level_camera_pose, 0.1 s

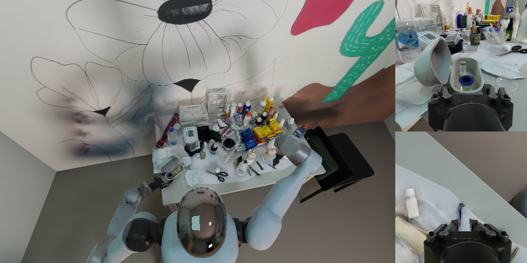R 546 1344 575, 7 100 -7, -61 -1 -79, 22. L -161 1386 508, 69 37 62, 67 0 -74, 61. Camera 1410, 1 85 53, 100 -1 0
R637836394507600493439499421022 L460847377569537562567500426061

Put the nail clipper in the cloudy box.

R639839394508599493441499419021 L460847377569537562567500426045
